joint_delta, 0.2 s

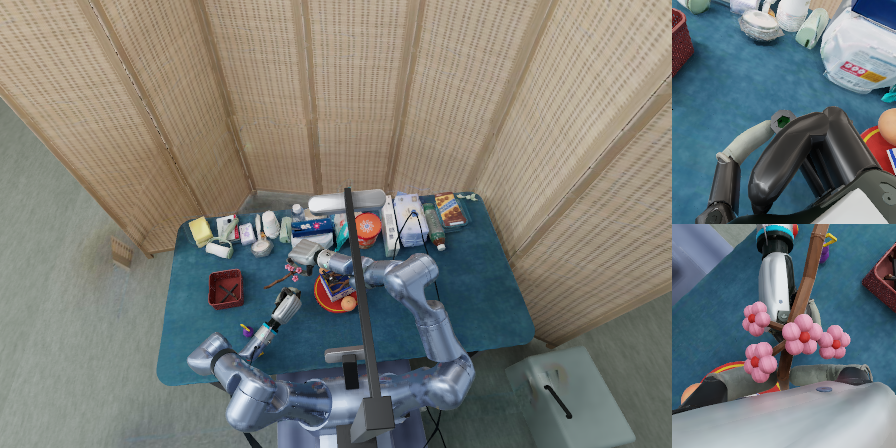R joints 129 -62 -18 -97 -29 23 12, 389 128 270, -29 31 -90, 69 72 2, 7, tips -7 96 110, -23 112 141, -32 80 99, -43 85 79, -59 88 69. L joints -38 -102 22 -60 -93 -96 -96, 399 197 100, 79 10 -61, 31 -92 25, 16, tips 12 96 115, 34 118 142, 27 81 76, 46 85 70, 60 86 57. Camera -117 35 1324, 54 -3 -84, -8 -100 -2

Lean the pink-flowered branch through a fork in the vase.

R435565526506446402521493t500500500l500500500 L530548485455465490447484t500500500i500500500l500500500
